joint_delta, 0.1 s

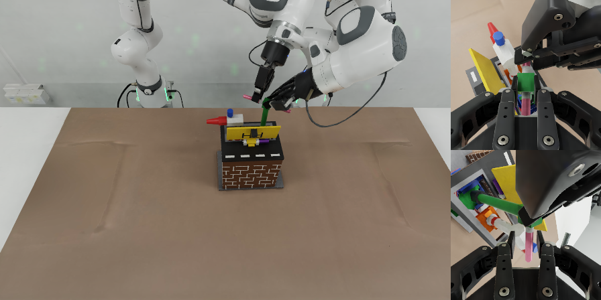R joints 57 13 5 -88 -47 94 7, 446 58 326, 61 -37 -71, 65 -29 71, 34. L joints -28 -1 9 -103 -44 94 108, 471 93 334, -28 -64 -72, -90 43 -3, 23. Camera 1058 -40 876, -60 1 -80, 0 100 1

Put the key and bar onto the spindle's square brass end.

R500491500496499503503499 L499502499500499499502477
